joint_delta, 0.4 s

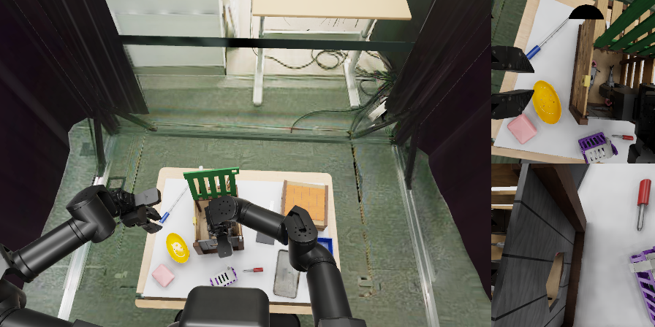R joints -65 -1 95 -56 47 -37 71, 429 50 36, 20 -13 -97, -24 95 -18, 30. L joints -82 79 -90 -122 30 52 -53, 387 287 203, 7 -25 -97, -97 -26 0, 27. Camera 65 -44 1292, 47 2 -88, 4 -100 0

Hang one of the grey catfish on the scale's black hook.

R446459443372404514635470 L500500500500500500500499
